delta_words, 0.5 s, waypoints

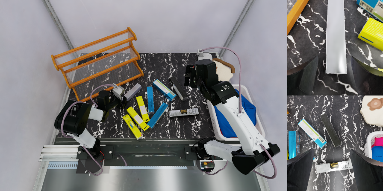R 234 638 469, 1 54 84, 100 1 -2, 68. L -144 906 510, 60 38 71, 76 1 -65, 62. Camera 941, -2 86 51, 100 2 0

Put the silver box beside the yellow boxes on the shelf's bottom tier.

R right 0 tipaway 0 close 1 L down 14 near 6 tipnear 1 close 9
